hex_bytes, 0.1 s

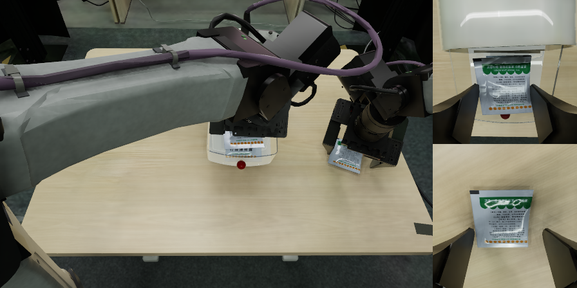R 298 544 369, 18 91 37, 91 -2 -41, 86. L 50 408 340, -3 74 68, 100 5 -2, 65. Camera 567, 1 81 59, 100 -1 0

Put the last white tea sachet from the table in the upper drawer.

7F280181A8008008000387E48058377FA8007FC50B
